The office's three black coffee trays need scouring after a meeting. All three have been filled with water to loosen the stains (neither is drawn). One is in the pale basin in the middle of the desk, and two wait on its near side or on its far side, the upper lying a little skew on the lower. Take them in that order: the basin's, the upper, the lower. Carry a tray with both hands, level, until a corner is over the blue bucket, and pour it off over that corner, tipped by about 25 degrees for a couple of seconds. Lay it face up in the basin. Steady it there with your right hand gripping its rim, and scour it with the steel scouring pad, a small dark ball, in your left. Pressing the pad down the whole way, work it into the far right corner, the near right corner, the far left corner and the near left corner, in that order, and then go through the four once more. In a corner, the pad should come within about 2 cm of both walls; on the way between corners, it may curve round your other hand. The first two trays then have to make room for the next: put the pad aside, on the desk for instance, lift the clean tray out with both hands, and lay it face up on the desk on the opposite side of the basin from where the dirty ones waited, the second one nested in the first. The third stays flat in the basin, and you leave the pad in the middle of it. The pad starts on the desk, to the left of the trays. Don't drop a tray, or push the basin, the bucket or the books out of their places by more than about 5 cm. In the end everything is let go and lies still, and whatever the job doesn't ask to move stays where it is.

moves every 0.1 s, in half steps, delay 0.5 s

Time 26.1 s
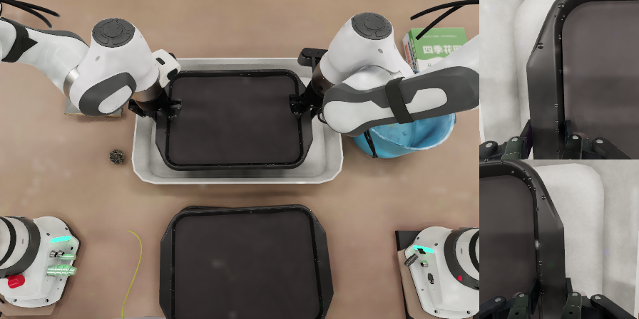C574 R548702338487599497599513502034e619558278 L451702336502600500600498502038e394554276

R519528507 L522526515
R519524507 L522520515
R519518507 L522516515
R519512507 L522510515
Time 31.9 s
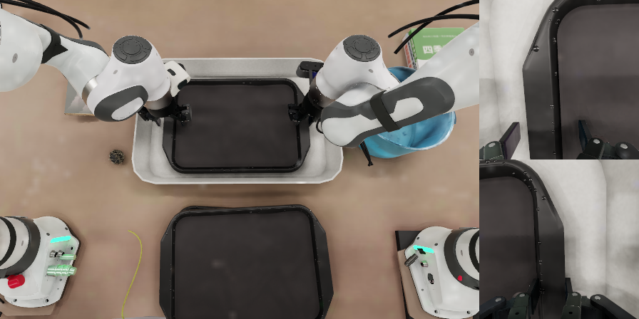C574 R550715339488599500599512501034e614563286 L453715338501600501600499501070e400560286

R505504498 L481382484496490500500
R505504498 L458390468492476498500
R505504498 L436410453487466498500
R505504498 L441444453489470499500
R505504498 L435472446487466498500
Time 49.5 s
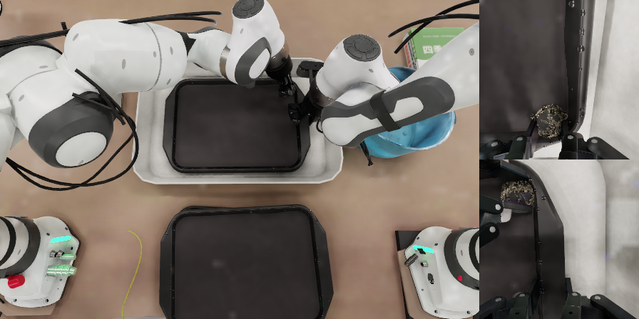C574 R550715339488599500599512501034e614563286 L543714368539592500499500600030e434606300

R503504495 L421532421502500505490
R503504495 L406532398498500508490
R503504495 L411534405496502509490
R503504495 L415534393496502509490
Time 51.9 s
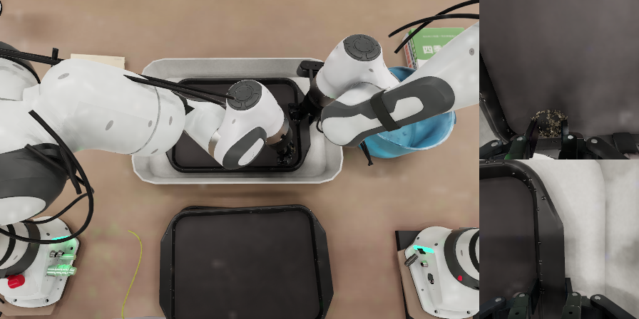C574 R550715339488599500599512501034e614563286 L541714317539592502499498600030e436583279

R503504495 L484536470
R503504495 L461536483496500507490
R503504495 L437536500496500509490
R503504495 L413534517495500511490
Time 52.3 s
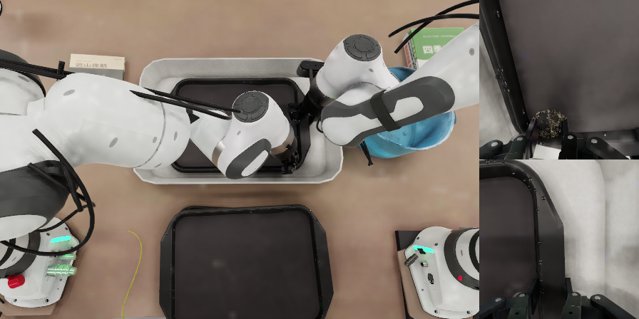C574 R550715339488599500599512501034e614563286 L544714312538592502499498600030e437583275

R503504495 L393534532496500512490
R503504495 L373534544496500513490
R503504495 L362534548495502515490
R503504495 L357534545495502515490
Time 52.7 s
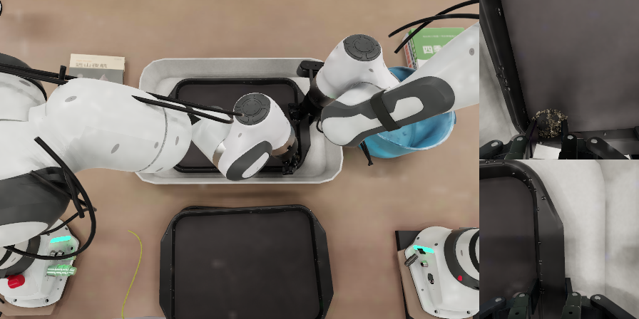C574 R550715339488599500599512501034e614563286 L544714312538593503498497600030e438584274

R503504495 L380532526496502513490
R503504495 L379534523495502515490
R503504495 L380532521495504515490
R503504495 L372530528495504515490
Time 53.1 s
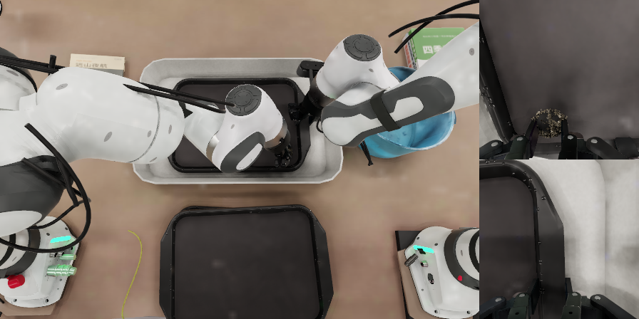C574 R550715339488599500599512501034e614563286 L537714318536593504497497600030e435582277

R503504495 L385530521496504513490
R503504495 L381530524496502513490
R503504495 L378530526496502513490
R503504495 L370528532495502515490
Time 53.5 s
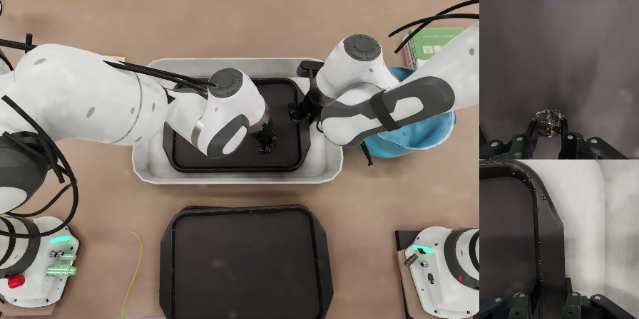C574 R550715339488599500599512501034e614563286 L527714326533594504497497600030e431579280

R503504495 L386528522494502513490
R503504495 L384528523494504513490
R503504495 L383528525496504513490
R503504495 L376526530496504513490
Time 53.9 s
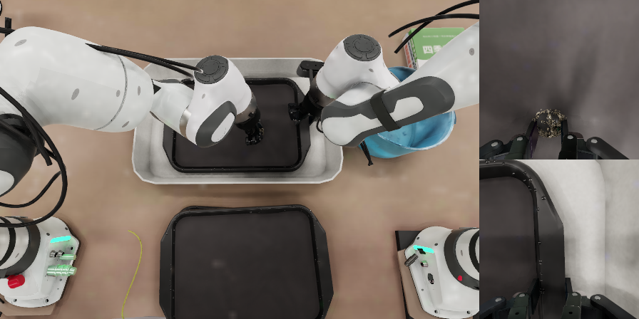C574 R550715339488599500599512501034e614563286 L517714333531595504497497600030e427576283

R503504495 L392526520496502512490
R503504495 L389526521496502512490
R503504495 L386526524496502513490
R503504495 L378524529496504513490
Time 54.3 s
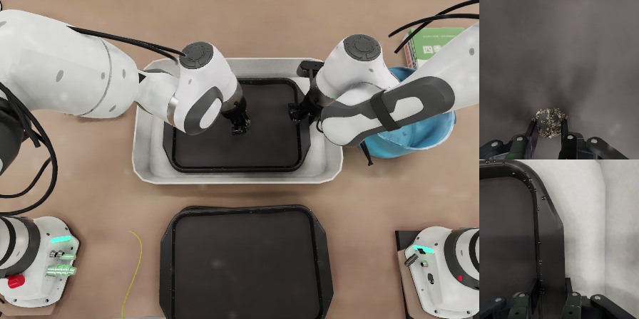C574 R550715339488599500599512501034e614563286 L507714340528596504497497600030e424574285

R503504495 L395524517495504511490
R503504495 L392524520496504512490
R503504495 L391524522496504513490
R503504495 L383522529496504513490
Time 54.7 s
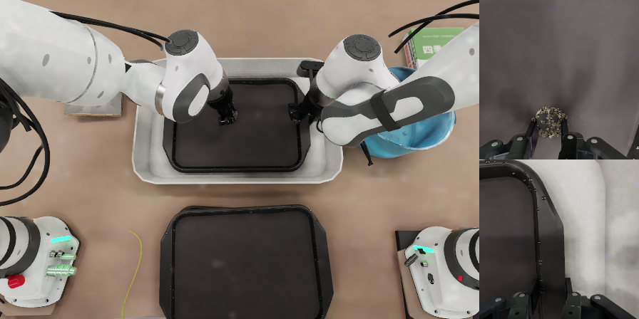C574 R550715339488599500599512501034e614563286 L497714346525597504497497600030e420573287

R503504495 L397522518496504512490
R503504495 L394522521496504512490
R503504495 L395524519496506512490
R503504495 L396522520496506512490
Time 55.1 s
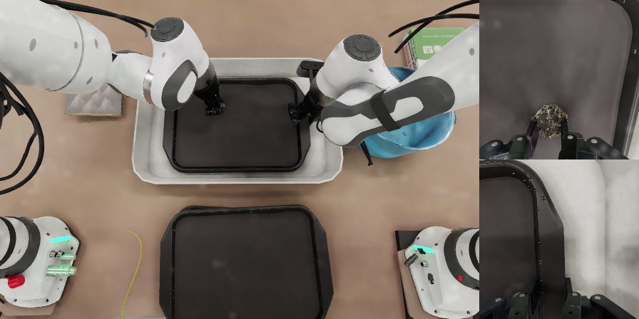C574 R550715339488599500599512501034e614563286 L487714353522597503496497600030e417572289

R503504495 L400520517496504512490
R503504495 L409520513496504509490
R503504495 L421520506496504509490
R503504495 L431520499496506507490
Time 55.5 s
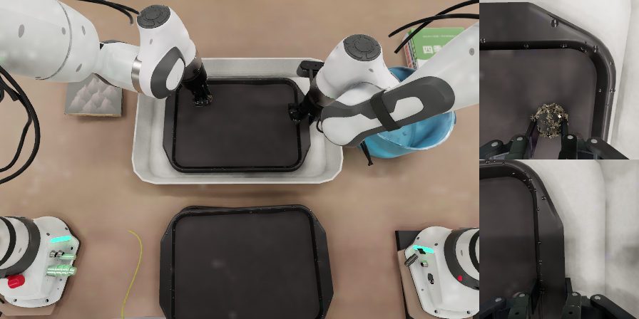C574 R550715339488599500599512501034e614563286 L479714359519598503496497600030e415571290

R503504495 L439520497496506507490
R504504493 L442520500497504505490
R504504493 L445520499497504505490
R504504493 L443520503499502506490
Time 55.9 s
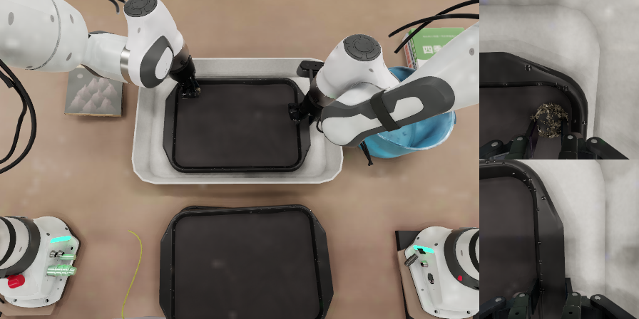C574 R550715339488599500599512501034e614563286 L469714365517599503496497600030e413571292

R504504491 L442520505499502506490
R504504491 L441520506499502506490
R504504491 L441520506
R504504491 L444520506
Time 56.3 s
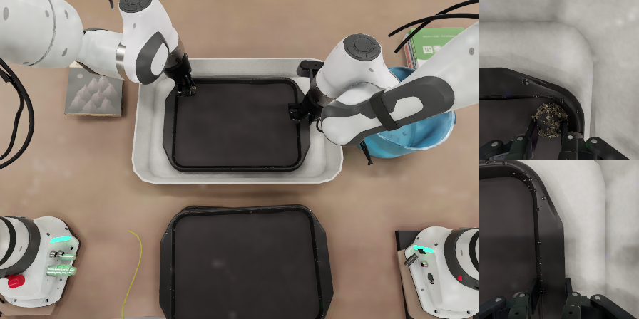C574 R550715340488599500599512501034e614563287 L465715367516599502497498600030e411571293

R505504489 L446520505
R505504489 L449520504
R505504489 L452520503
R505504489 L452520503
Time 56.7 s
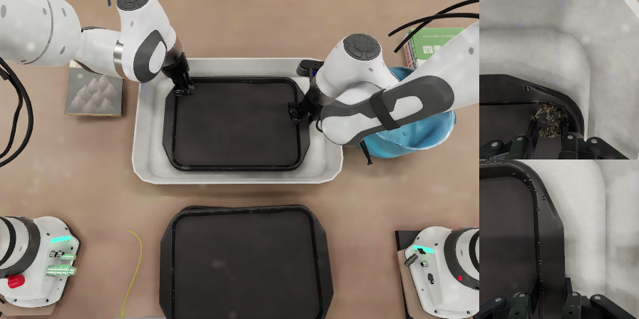C574 R550715340488599500599512501034e614563287 L464715367515599502497499600030e411571293

R505504489 L452520503
R505504489 L452520503
R505504489 L452520503
R505504489 L453520477
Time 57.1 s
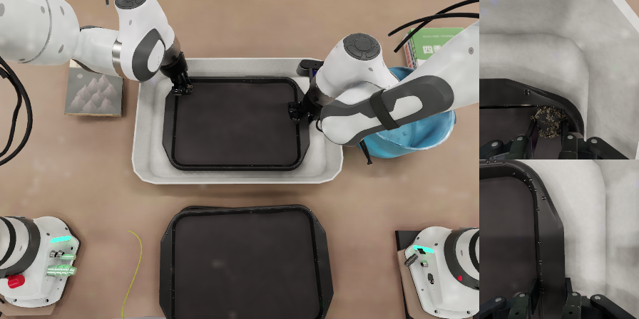C574 R550715340488599500599512500034e614564287 L463715368515599501497499600030e411570293

R505504489 L454520453
R505504489 L456520422
R505504489 L458518395
R505504489 L459520370
R505504489 L459520357
R505504489 L460520351
R505504489 L461520349496500503490
R505504489 L460520378
R505504489 L459520379
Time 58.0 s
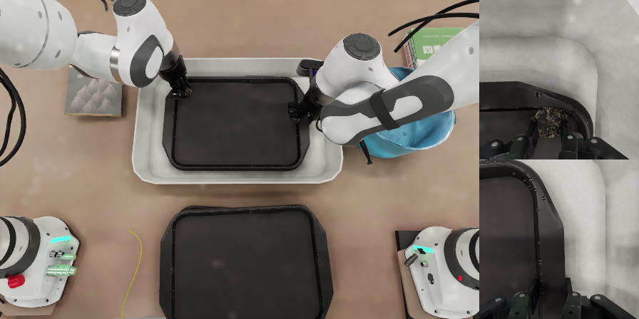C574 R550715340488599500599512500034e614564287 L462714365515599503498498600030e410569292

R505504489 L460520378
R505504489 L462520370
R505504489 L462520387497498505490
R505504489 L461520385497498505490
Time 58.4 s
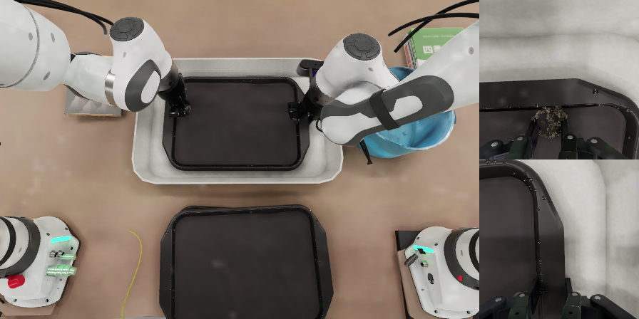C574 R550715340488599500599512500034e614564287 L462714349515599503500497600030e409564285

R505504489 L461520380497498505490
R505504489 L461518380
R505504489 L460518382
R505504489 L459518388
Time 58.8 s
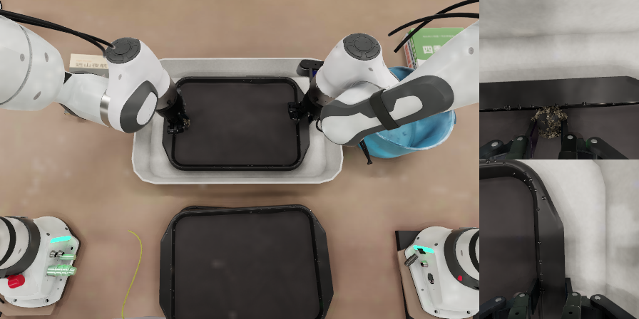C574 R550715340488599500599512500034e614564287 L463714337515599502500497600030e408561281

R505504489 L459518402
R505504489 L459518413
R505504489 L459518421
R505504489 L460518427
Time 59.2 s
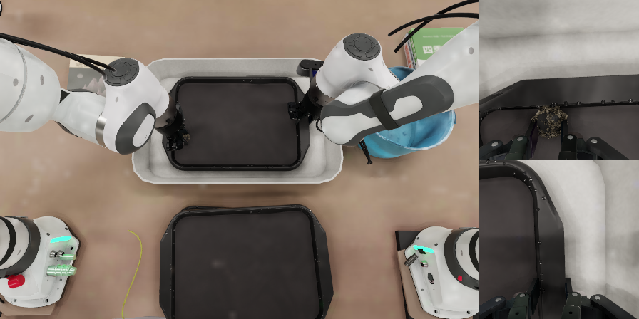C574 R550715340488599500599512500034e614564287 L463715325515599502500498600030e408559276

R505504489 L479518456498498504490
R505504489 L500518482499498502490
R505504489 L523518507498498499490
R505504489 L548518526499498497490
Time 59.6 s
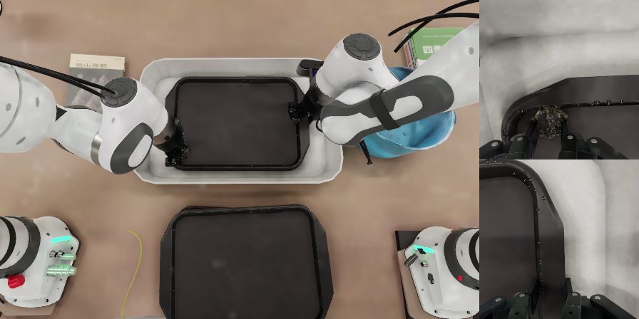C574 R550715340488599500599512500034e614564287 L463715315515599502500498600030e407557272

R505504489 L562518537497498496490
R505504489 L568522547497498496490
R505504489 L570522552497500496490
R505504489 L572524558497500496490
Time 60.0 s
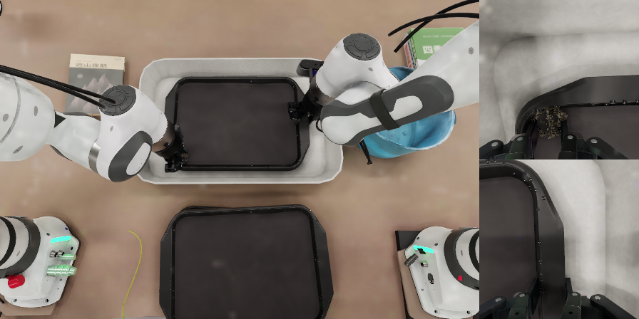C574 R550715340488599500599512500034e614564287 L463715312515599502500498600030e407557271

R505504489 L550524543
R505504489 L549524545499500497490
R505504489 L552524548
R505504489 L560524554499502497490
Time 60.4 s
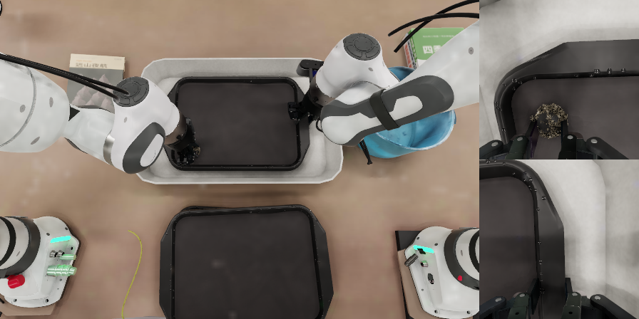C574 R550715340488599500599512500034e614564287 L473714317519598502499498600030e410559274

R505504489 L544524542
R505504489 L549524545498500499490
R505504489 L553524546499500497490
R505504489 L564524556499500497490
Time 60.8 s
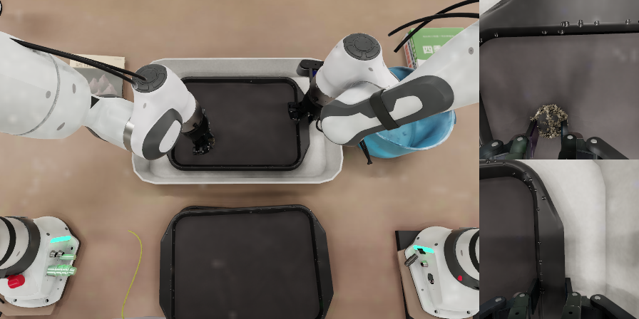C574 R550715340488599500599512500034e614564287 L483714324522598502499498600030e414563277

R505504489 L546526543
R505504489 L550528547498500499490
R505504489 L554528549498500499490
R505504489 L564526556497500496490
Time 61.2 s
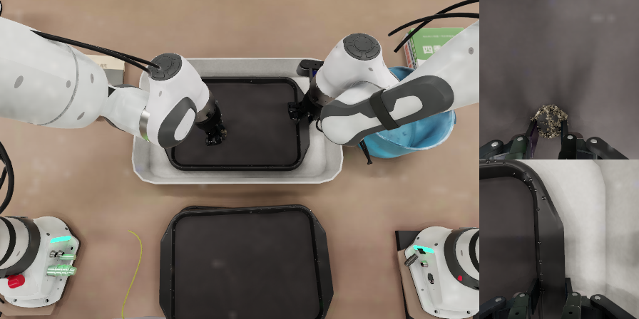C574 R550715340488599500599512500034e614564287 L491714330524597502499498600030e418567280

R505504489 L548528544
R505504489 L550528547
R505504489 L555528552499500497490
R505504489 L565528559
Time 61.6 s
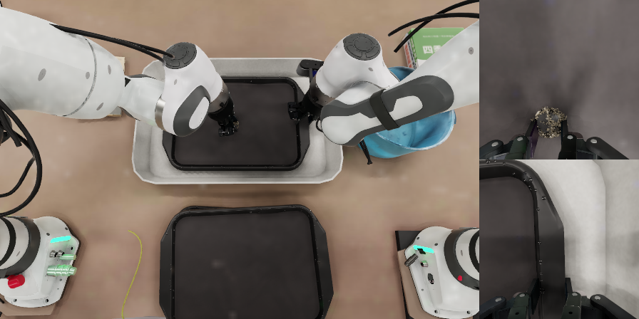C574 R550715340488599500599512500034e614564287 L499714337527596502499498600030e421571283

R505504489 L548530546
R505504489 L552530548499500497490
R505504489 L557530553
R505504489 L566530560499500497490
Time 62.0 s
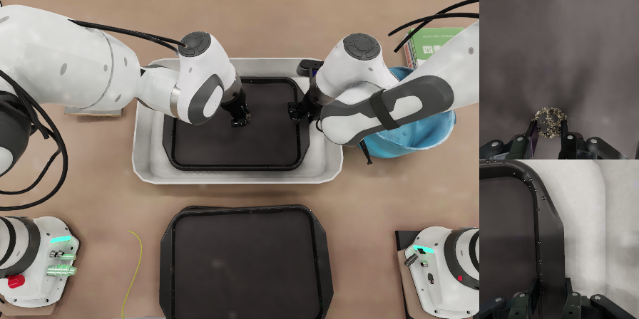C574 R550715340488599500599512500034e614564287 L510714345530595502499499600030e425577287

R505504489 L550530547
R505504489 L553532551499500497490
R505504489 L558532553499500497490
R505504489 L555530552
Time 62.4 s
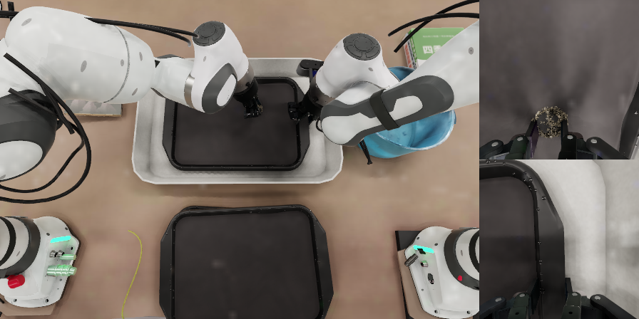C574 R550715340488599500599512500034e614564287 L518714351533595502499498600030e428583290

R505504489 L553532551499500497490
R505504489 L549532549
R505504489 L541532543
R505504489 L536532540
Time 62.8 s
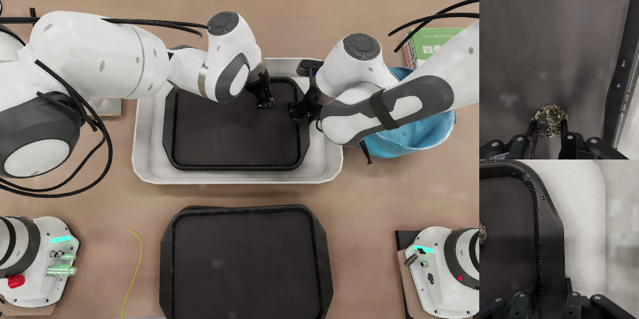C574 R550715340488599500599512500034e614564287 L527714358535594502499499600030e431590293

R505504489 L531532537
R505504489 L528532534
R505504489 L499532506
R505504489 L475532479
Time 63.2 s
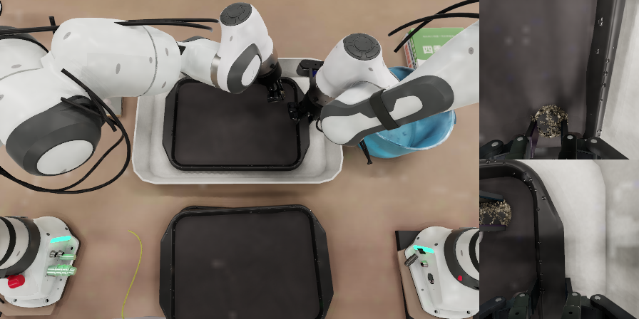C574 R550715340488599500599512500034e614564287 L536714364537593501499499600030e434598295

R505504489 L451530447
R505504489 L434530422
R505504489 L418530399
R505504489 L422530405496502507490
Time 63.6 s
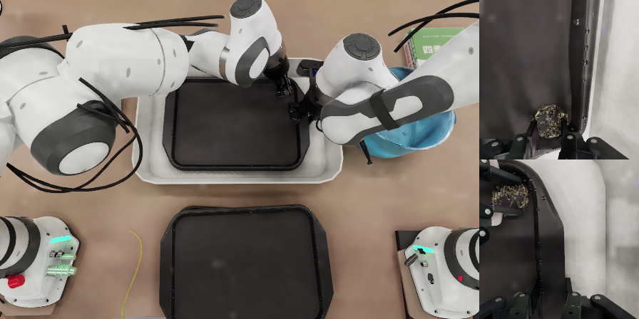C574 R550715340488599500599512500034e614564287 L541714368538593501499499600030e436604297

R505504489 L421532394496502509490
R505504489 L425532385496502509490
R505504489 L426532374496502507490
R505504489 L432532388496502507490
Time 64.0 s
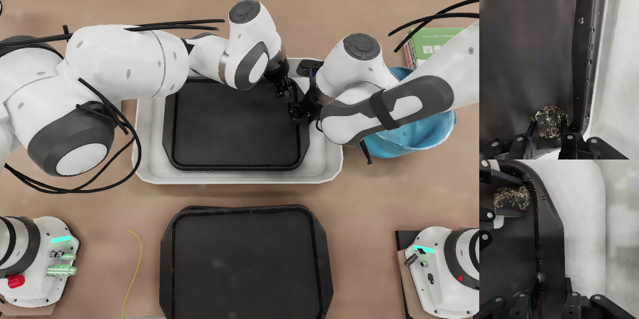C574 R550715340488599500599512500034e614564287 L540714366539592503498497600030e436602296

R505504489 L439532385496502507490
R505504489 L445532381495502506490
R505504489 L451532373496500504490
R505504489 L454532390496500504490
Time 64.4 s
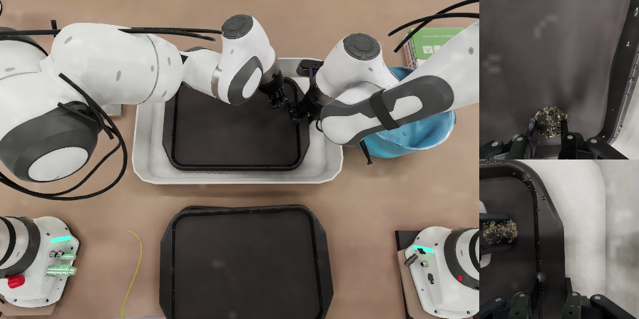C574 R550715340488599500599512500034e614564287 L536714356538592503498497600030e435594292

R505504489 L466534389
R505504489 L475534387
R505504489 L485534381
R505504489 L482534397
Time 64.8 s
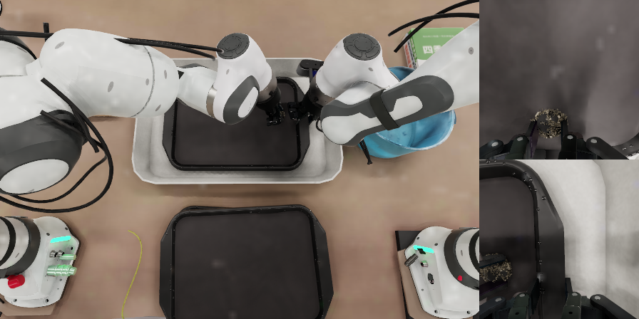C574 R550715340488599500599512500034e614564287 L534714344538593503499497600030e434588287

R505504489 L491534402498498504490
R505504489 L494534412
R505504489 L496534422
R505504489 L497534429
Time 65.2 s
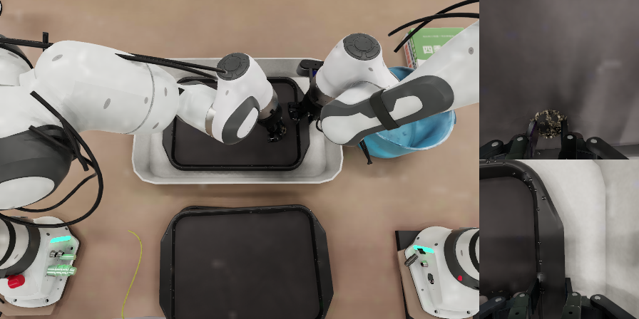C574 R550715340488599500599512500034e614564287 L535714332538592502500498600030e434584283

R505504489 L495534442
R505504489 L487534458
R505504489 L488534465
R505504489 L490534471
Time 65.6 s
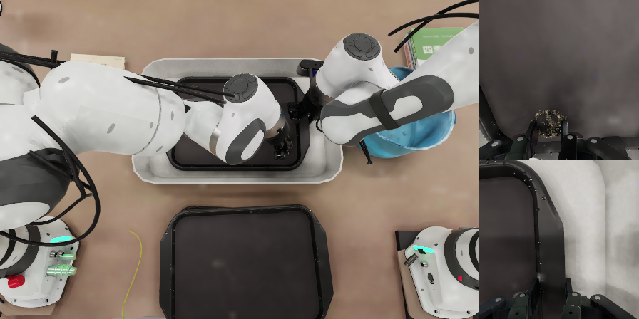C574 R550715340488599500599512500034e614564287 L540714320539592502500498600030e436583277

R505504489 L492534471
R505504489 L492534471
R505504489 L495534466
R505504489 L499534462
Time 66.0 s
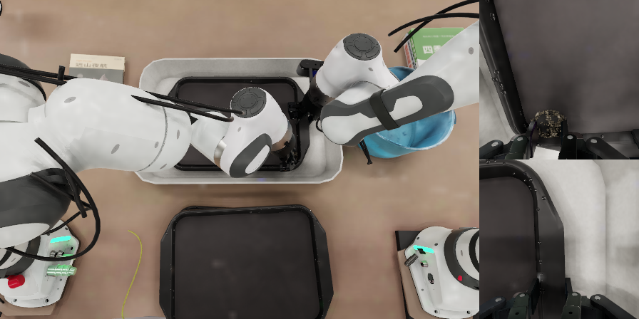C574 R550715340488599500599512500034e614564287 L543714313538592501500499600030e438583274

R505504489 L503534457
R505504489 L505534453
R505504489 L505534453
R505504489 L505534453
